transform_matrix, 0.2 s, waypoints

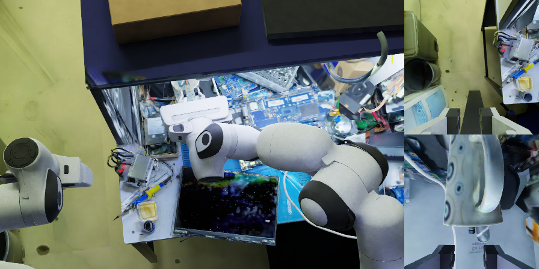R 627 38 174, 98 14 -12, -14 99 3, 27. L 335 394 303, 0 3 -100, 0 -100 -3, 19. Camera 10 44 1548, 33 -2 -94, -7 -100 0
right matrix: -0.120 -0.137 0.983 0.627 0.018 0.990 0.140 0.038 -0.993 0.034 -0.116 0.174; gripper: 0.027
left matrix: 1.000 0.005 -0.002 0.335 0.005 -1.000 0.027 0.394 -0.002 -0.027 -1.000 0.303; gripper: 0.019

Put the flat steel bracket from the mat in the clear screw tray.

right matrix: -0.296 0.046 0.954 0.536 0.129 0.992 -0.008 0.003 -0.946 0.121 -0.299 0.206
left matrix: 1.000 0.005 -0.002 0.335 0.005 -1.000 0.027 0.394 -0.002 -0.027 -1.000 0.302; gripper: 0.020
